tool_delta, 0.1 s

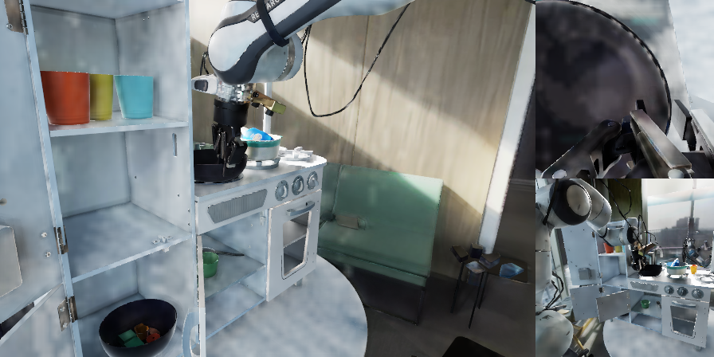R -92 182 733, -11 97 20, 51 23 -83, 30. Camera 672, 1 27 96, 100 -4 0

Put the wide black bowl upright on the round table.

R502502500501499500501
